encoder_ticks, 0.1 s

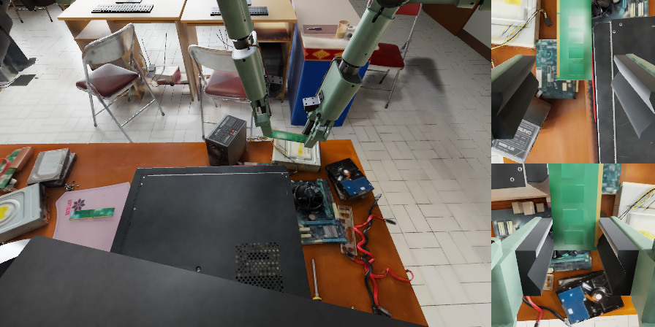R joints 18 75 -11 -69 118 72 -36, 559 -65 268, -3 17 -98, 99 17 0, 30. L joints -25 68 6 -94 -113 65 -6, 539 47 318, 5 -29 -96, -98 -18 0, 50. Torso joints 597. Base. Head 12 52. Camera 103 12 708, 60 12 -79, 21 -98 1
2248,2899,1924,1269,3396,2872,1643,30,1765,2818,2116,978,768,2783,1984,50,597,0,0,2048,2184,2639

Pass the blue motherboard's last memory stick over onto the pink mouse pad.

2247,2899,1924,1269,3396,2872,1643,26,1781,2828,2128,978,786,2763,1979,44,597,0,0,2048,2184,2637
